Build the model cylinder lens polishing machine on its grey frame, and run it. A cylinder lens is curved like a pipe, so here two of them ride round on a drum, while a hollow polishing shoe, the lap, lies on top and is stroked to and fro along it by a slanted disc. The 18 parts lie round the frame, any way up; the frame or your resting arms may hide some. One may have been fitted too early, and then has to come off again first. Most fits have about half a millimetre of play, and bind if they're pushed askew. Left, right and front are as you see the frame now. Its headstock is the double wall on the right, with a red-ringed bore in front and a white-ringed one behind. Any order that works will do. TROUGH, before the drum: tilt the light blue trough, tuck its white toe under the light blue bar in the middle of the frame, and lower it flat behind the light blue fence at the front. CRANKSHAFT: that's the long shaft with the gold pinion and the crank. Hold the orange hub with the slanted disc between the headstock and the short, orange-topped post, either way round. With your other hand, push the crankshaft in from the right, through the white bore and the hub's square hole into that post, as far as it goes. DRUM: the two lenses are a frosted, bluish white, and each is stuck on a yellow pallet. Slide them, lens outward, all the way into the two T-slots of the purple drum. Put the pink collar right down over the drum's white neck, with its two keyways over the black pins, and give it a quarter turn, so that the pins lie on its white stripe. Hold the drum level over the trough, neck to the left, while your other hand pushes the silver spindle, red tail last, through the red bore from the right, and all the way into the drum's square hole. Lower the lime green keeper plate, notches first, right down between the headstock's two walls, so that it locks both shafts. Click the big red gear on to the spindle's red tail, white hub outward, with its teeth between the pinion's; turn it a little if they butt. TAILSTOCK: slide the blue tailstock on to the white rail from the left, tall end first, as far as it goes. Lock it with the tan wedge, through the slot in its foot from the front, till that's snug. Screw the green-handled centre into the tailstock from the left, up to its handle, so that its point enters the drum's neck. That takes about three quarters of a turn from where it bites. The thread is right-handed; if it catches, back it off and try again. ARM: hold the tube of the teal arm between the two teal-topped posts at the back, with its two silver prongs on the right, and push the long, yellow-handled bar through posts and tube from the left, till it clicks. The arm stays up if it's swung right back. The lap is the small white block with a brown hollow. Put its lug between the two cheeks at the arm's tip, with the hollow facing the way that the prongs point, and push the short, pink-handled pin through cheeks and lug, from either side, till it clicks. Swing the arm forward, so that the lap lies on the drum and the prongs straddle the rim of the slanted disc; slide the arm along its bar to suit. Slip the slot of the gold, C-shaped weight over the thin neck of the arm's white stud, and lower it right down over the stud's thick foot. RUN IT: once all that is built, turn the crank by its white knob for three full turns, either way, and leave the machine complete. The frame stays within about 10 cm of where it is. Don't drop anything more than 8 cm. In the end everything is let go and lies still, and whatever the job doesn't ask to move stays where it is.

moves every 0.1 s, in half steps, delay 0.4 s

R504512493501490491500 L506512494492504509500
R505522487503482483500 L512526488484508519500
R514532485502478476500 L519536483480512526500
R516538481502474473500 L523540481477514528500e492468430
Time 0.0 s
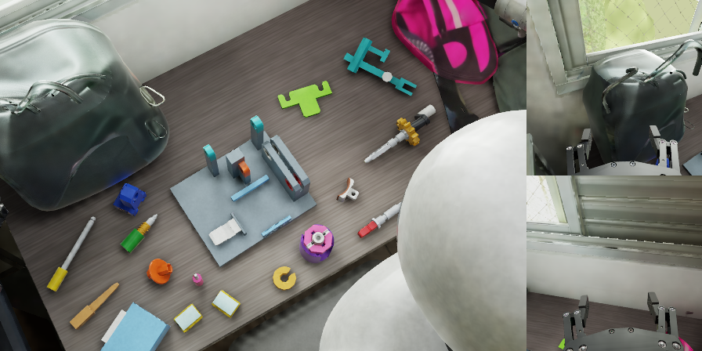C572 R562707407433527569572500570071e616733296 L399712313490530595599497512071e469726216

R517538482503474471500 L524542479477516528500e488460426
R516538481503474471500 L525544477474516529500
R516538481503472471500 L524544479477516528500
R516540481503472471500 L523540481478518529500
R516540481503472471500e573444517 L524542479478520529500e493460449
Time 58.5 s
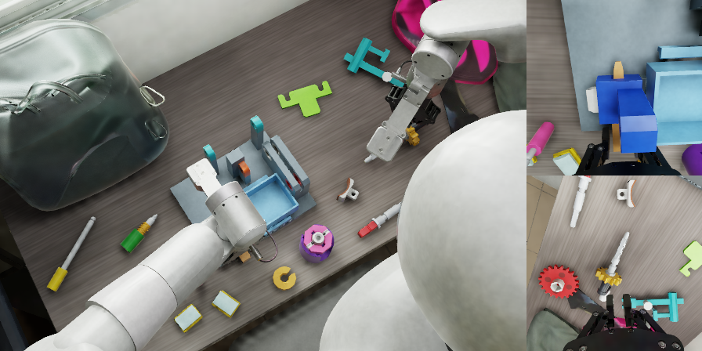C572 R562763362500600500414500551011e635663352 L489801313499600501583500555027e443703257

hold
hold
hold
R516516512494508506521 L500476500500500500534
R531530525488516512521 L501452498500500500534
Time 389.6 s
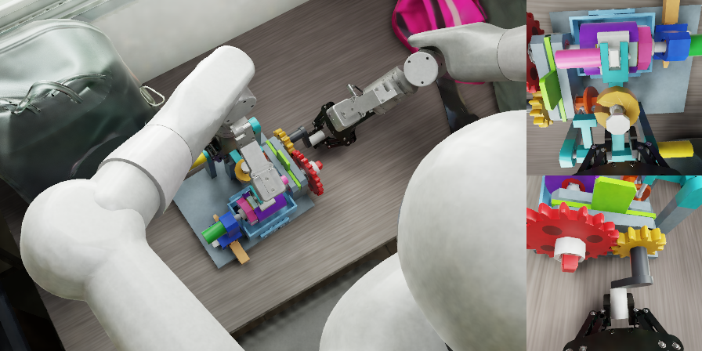C572 R525797367431568475446474580018e614691356 L485779353501600499417500444020e456673292

R498500503
hold
hold
hold
hold
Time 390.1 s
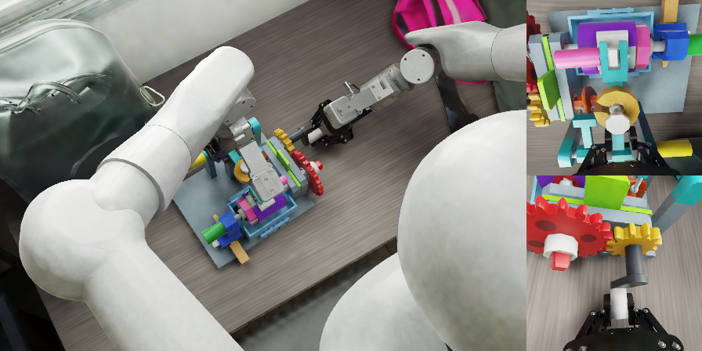C572 R524798369431568475446474580018e613692356 L485779353500600500417500445020e456673292

hold
R494500510502500501514 L500500500500500500488
R486500520 L501500503500500500488
R482498522 L499500502500500500492
R482494519499500502493 L497500498500500500495
R486492513499500502491 L498500499500500500495
R486488513501500503493 L498500499500500500495
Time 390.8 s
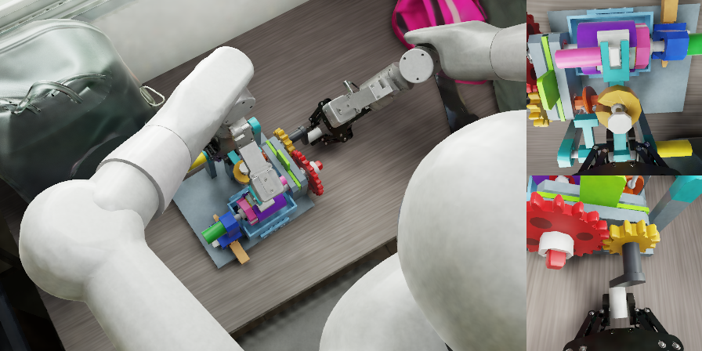C572 R523799371431568476446474580029e612692356 L485779353501600500417500445014e456673292

R487486514 L500500500500500500504
R485484517 L498500499
R488488512
R490488508
R490484508 L498500499
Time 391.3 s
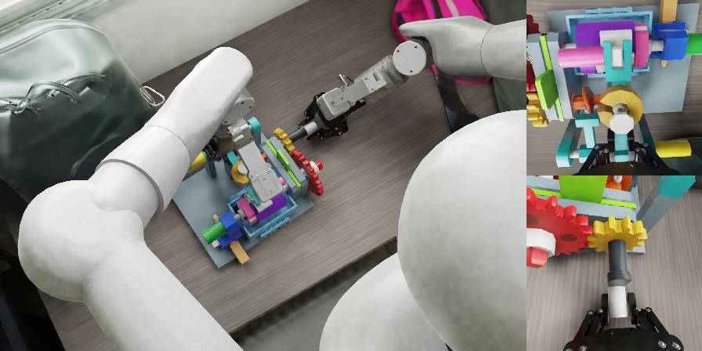C572 R521798374431568476446474580023e609693356 L484779353500600500417500445014e456673292

R488482509
R490482508
R493488505
R495492504
R496494502
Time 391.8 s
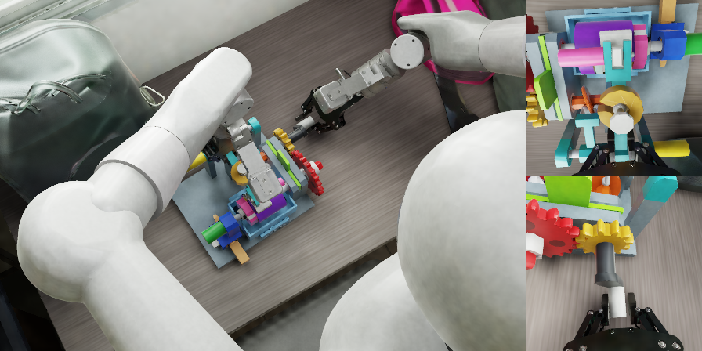C572 R520796376431568476446474580023e608693356 L484779353500600500417500445014e455673292

R496494502
R496494502
R496494502
R496496502
R496496502
R497496501
hold
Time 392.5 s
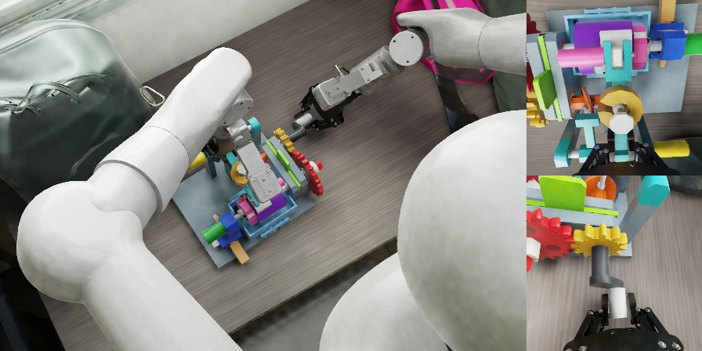C572 R520795376431568476446474580022e608692357 L484779353500600500417500445014e455673292

hold
hold
hold
R499496502500500500478 L497500498500500500514
R498490503500500500478 L493500496500500500506
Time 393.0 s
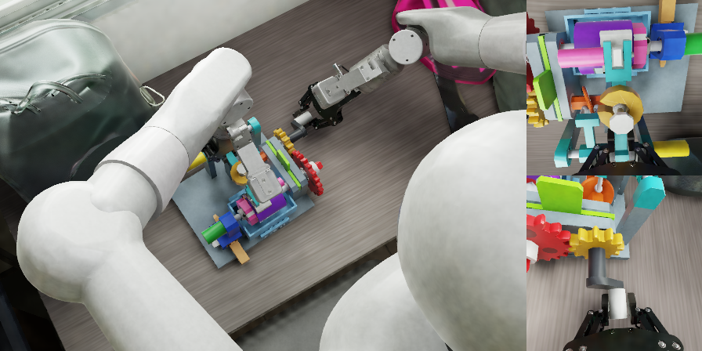C572 R519795376430568476446473580022e608692357 L484779353500600500417500445014e455673292

R497484505500500500482 L496500495
R496480507500500500482
R497476505500500500482
R498476503
R500478500 L504500500
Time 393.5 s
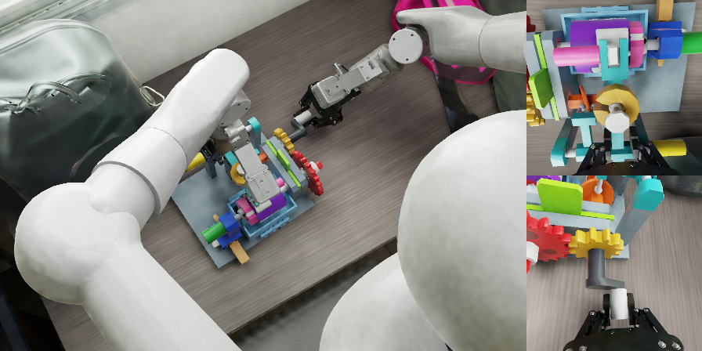C572 R519794377431568476446474580019e609691357 L483779352500600500417500444021e455673291

R502478497 L505500503
R504480493 L505500503
R505482491 L505500503
R504488493 L504500500
R504492493 L506500501
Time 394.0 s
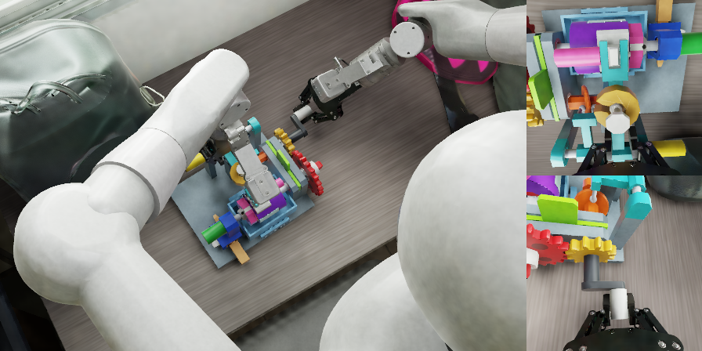C572 R519789377431568476447474580019e611688358 L483779352500600500417500445021e455673291

R505492491 L506500501
R506492490 L506500501
R507494488 L506500501
R507494488 L506500501
R508496486 L504500500
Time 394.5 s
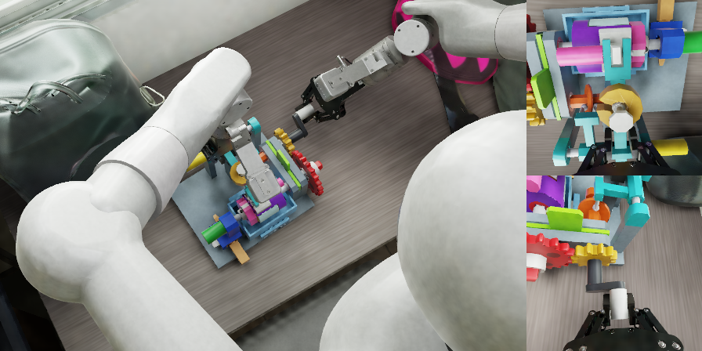C572 R520786376430568476447473580019e614686358 L483779353500600500417500445021e455673292

R506498490
R504500493
R503502495
R503502495
R502502497
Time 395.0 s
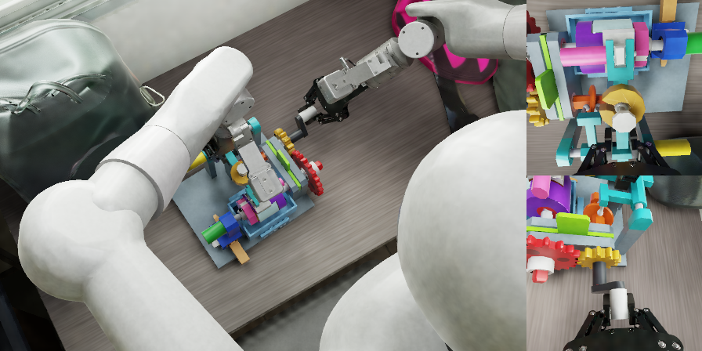C572 R521784374430568477447473580019e616684358 L484779353500600500417500445021e456673292

R502504497
R502504497
R502502497
R502502497
R502502497
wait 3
R509500489499500497514 L502500501
R516498477 L505500503
R519500472 L504500505
R518502481500500500492 L502500504
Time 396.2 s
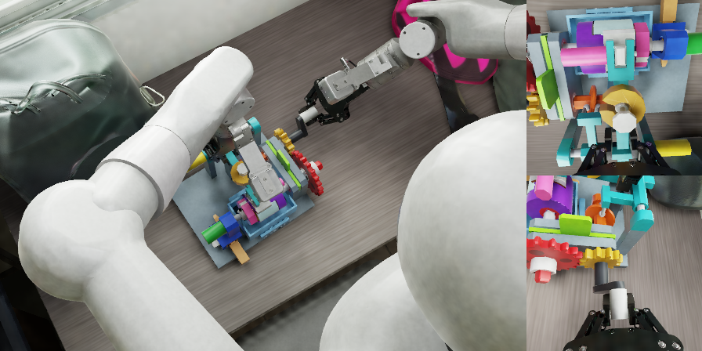C572 R521784374430568476447473580019e617684357 L484779353500600500417500445020e456673292

R511502493500500500490
R510506494500502500492 L502500501
R510506494 L503500502
R511508493
R507506500
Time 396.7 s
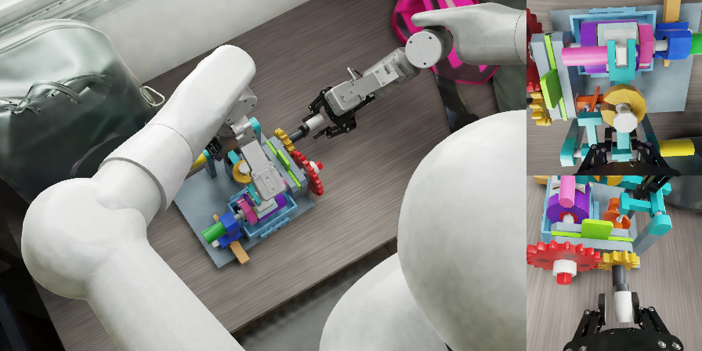C572 R524784368431568475445474580024e620683357 L485779354500600500417500445020e457673293

R505506503
R506510501 L501500503
R507512500
R507512500
R505508503
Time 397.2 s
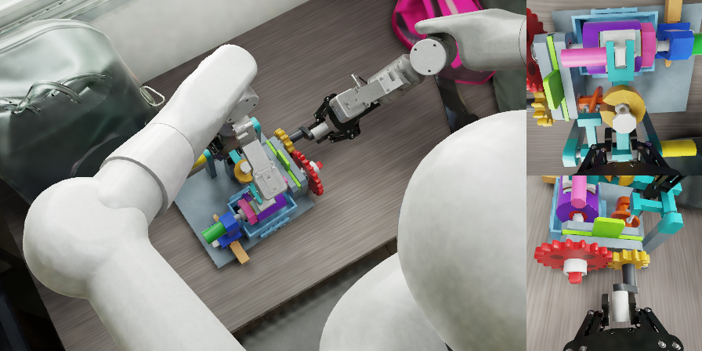C572 R526785365431568475446474580022e622683356 L486779354500600500417500445020e457673293

R501504505
R500502507
R500500507
R500500507
R500500507
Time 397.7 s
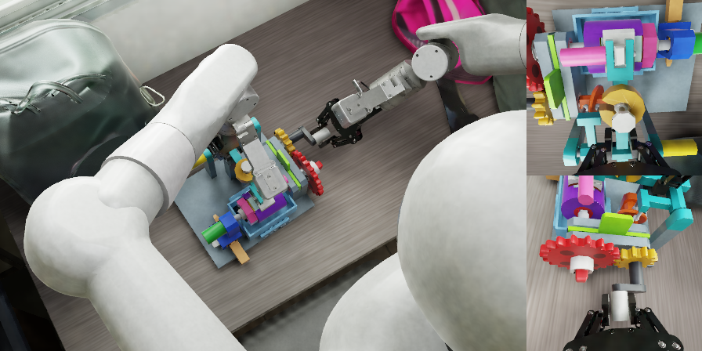C572 R527787364431568475446475580022e622684356 L486779354500600500417500445020e457674293

R500500507
R501500505
hold
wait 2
R500498500500500500508
R498500499500500500508
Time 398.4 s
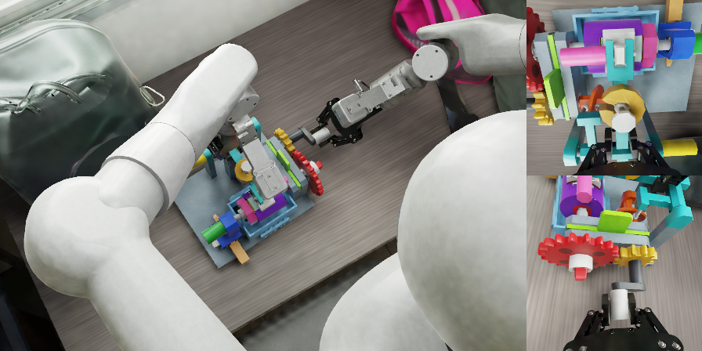C572 R527788365431568476446474580022e622684356 L486779354500600500417500445020e457674293

R497500498500500500506
hold
hold
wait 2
L499500497
hold
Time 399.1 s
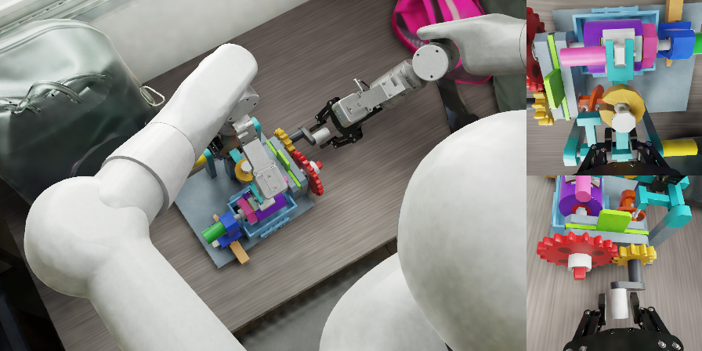C572 R527788365431568476446474580029e622684356 L486779354500600500417500445020e457674293

hold
hold
hold
R502504501
R501508503
R501506503
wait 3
R502500501502500501471
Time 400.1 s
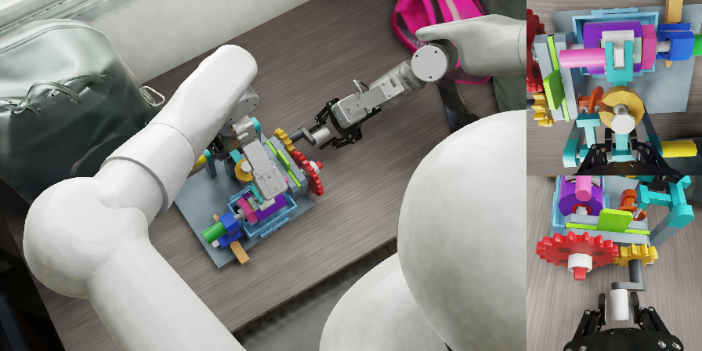C572 R527789365431568476446474580029e621684356 L486779354500600500417500445020e457674293

R500500500502500501471
R501500498500500500481
R501500498500500500482
R501500498500500500482
hold
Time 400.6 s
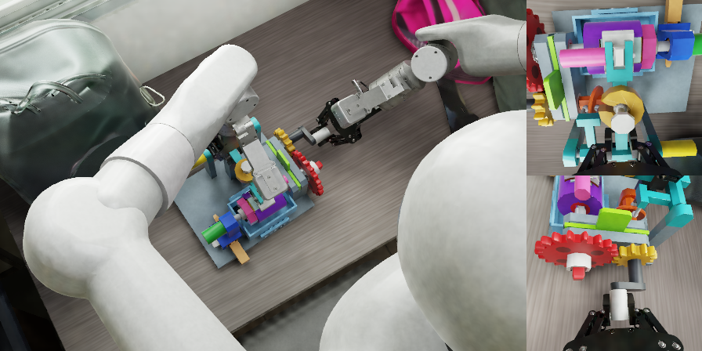C572 R527789365431568476446474580019e621684356 L486779354500600500417500445020e457673293

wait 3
R502510497500500500504 L501500503
R505518496 L502500504
R505524496 L503500502
R504528498
R502528501 L501500498
R500528504 L499500497
R498524508 L498500496
R497522510 L493500496
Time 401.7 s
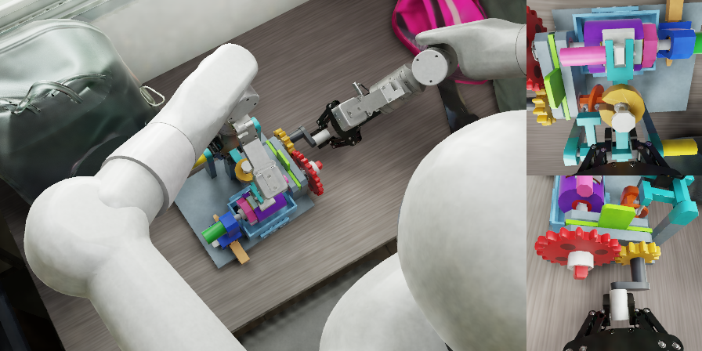C572 R527791365430568476447473580019e620686356 L486779354500600500417500445020e457673293

R496520511 L493500496
R495516513 L495500497
R496512511
R495510513 L497500498
R494508515
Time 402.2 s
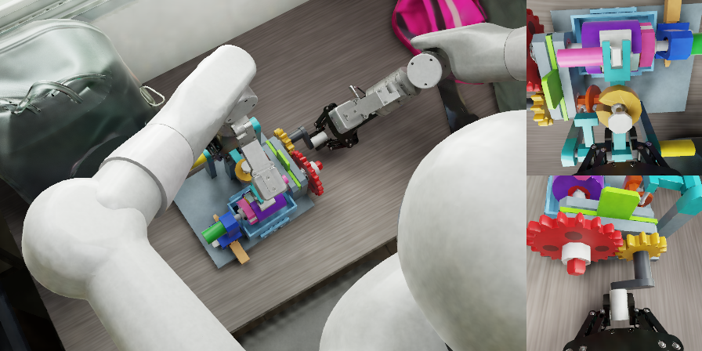C572 R526796366430568476446473580019e616689356 L485779354500600500417500444020e456673292

R494508515
R496506511
R498502508
R500502504
R500502504
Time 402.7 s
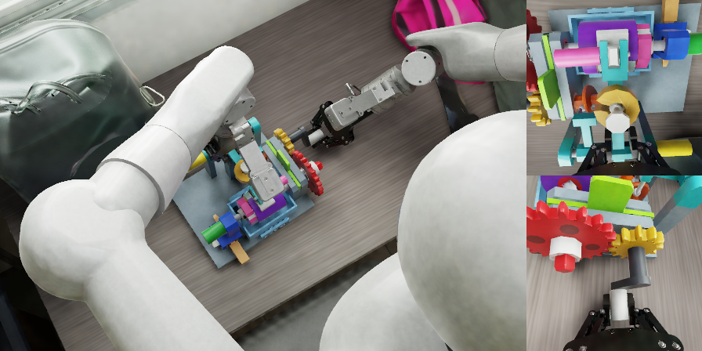C572 R524798368431568476446474580019e614691356 L485779353500600500417500444020e456673292

R500502504
R500502504
R500500504
hold
hold
hold
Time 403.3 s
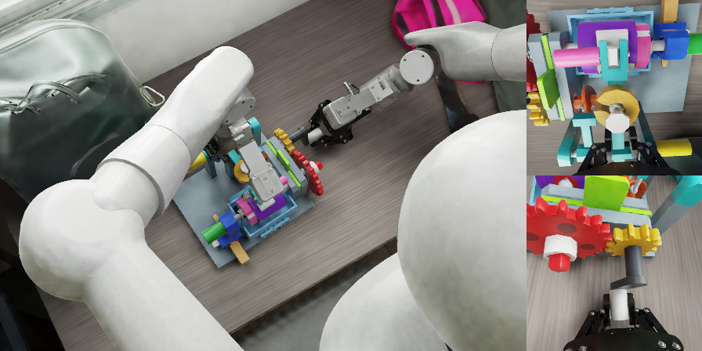C572 R524798369431568476446474580019e613692356 L484779353500600500417500445020e456673292

R496500511500500500514 L500500500500500500488
R488502521 L500500500500500500488
R482498522 L498500499500500500492
R479494516501500503492 L497500498500500500495
R485492510501500503490 L498500499500500500495
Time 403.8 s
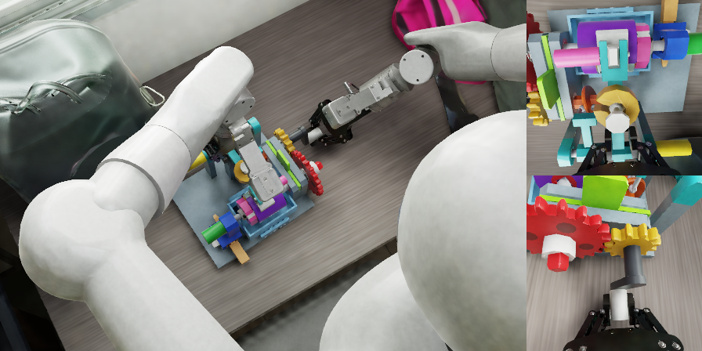C572 R524799370431569476446474580021e612692356 L485779353501600500417500445017e456673292

R485488510500500504492 L497500498500500500495
R487486511 L498500499500500500504
R485484514
R489488507 L500500500
R488484509 L498500499
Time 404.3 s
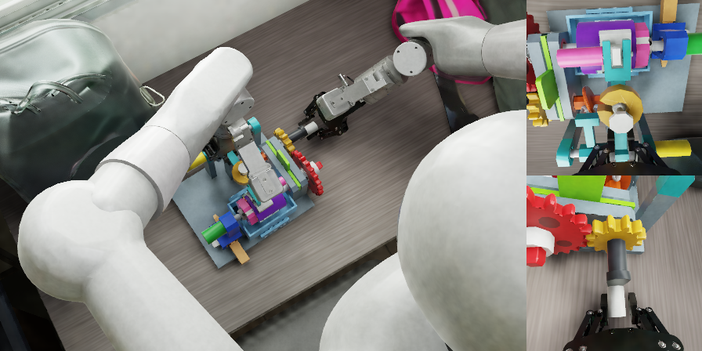C572 R522799374431569476446474580023e609693356 L484779353500600500417500445014e456673292

R489484507
R488482509
R489484507 L498500499
R491488504
R493492500
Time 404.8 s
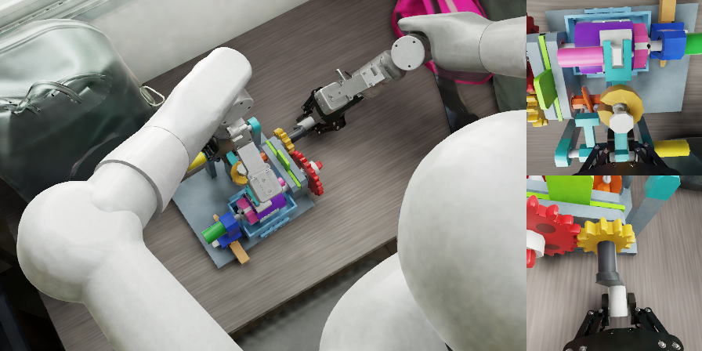C572 R520797376431568476446474580022e608693356 L484779353500600500417500445014e455673292

R494494499
R494494499
R494494499
R496494500
R497496501
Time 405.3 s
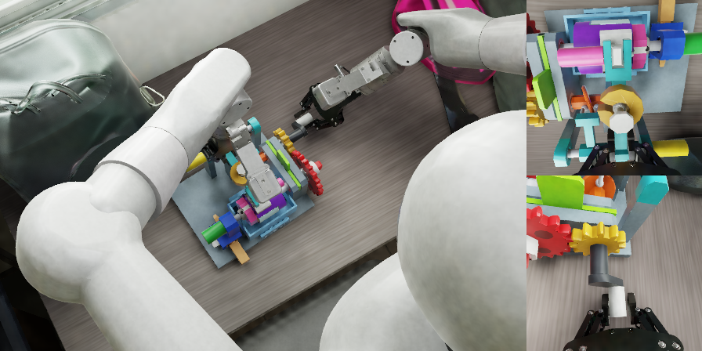C572 R520796376431568476447474580022e608692357 L484779353501600500417500445014e455673291

hold
hold
R498492503500500500478 L498500499500500500514
R497486505500500500478 L496500495500500500506
R496482507500500500483 L498500496
R496478507500500500483
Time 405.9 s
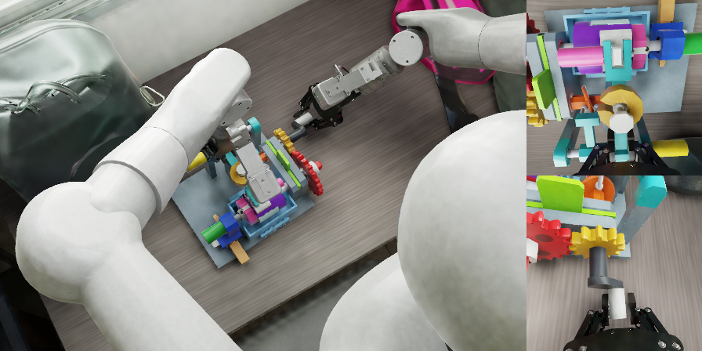C572 R519795376430568476447473580022e608692357 L483779353501600500417500445014e455673291

R497478505500500500483
R499478502
R501478498 L503500502
R502478497 L504500505
R504480493 L505500503
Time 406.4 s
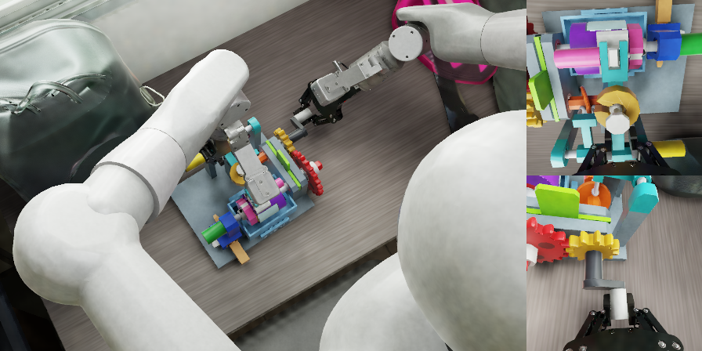C572 R519792377431568476446474580018e609690357 L483779352500600500417500445020e455673291

R505482491 L503500502
R504490493
R504492493 L503500502
R505492491 L503500502
R506492490 L506500501
